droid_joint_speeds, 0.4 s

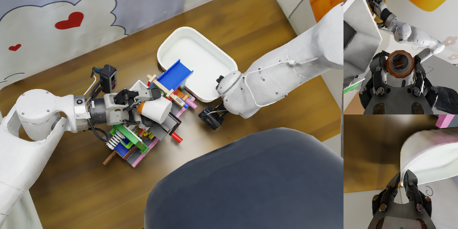R joints 28 -69 -72 -110 -40 -3 37, 383 -258 52, 31 -16 -94, 88 42 22, 7. L joints 19 -47 -12 -91 -73 15 -56, 359 -16 316, -24 -95 -21, 31 -28 91, 65. Camera 179 25 1030, 20 -9 -98, -42 -91 0

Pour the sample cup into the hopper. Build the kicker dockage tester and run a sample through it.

[0.00, 0.00, 0.00, 0.00, 0.00, 0.00, 0.00, 1.00, 0.20, -0.10, -0.04, 0.28, -0.41, 0.09, -0.18, 0.79]
